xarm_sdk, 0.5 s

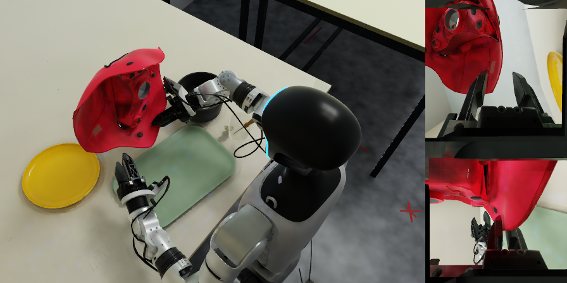R 397 29 127, 35 86 -38, 8 -43 -90, 5. L 361 160 128, 92 -33 21, 33 38 -86, 41. Camera -139 338 893, 42 -40 -81, -69 -73 0
right.set_servo_cartesian([397.5, 29.3, 127.4, -112.6, -12.5, -16.7])
right.set_gripper_position(56)
left.set_servo_cartesian([361.2, 160.4, 128.2, -76.5, 27.3, -103.3])
left.set_gripper_position(425)

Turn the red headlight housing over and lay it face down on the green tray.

right.set_servo_cartesian([397.4, 29.3, 127.5, -112.6, -12.5, -16.7])
right.set_gripper_position(0)
left.set_servo_cartesian([416.4, 145.5, 138.8, -77.3, 26.8, -104.8])
left.set_gripper_position(413)
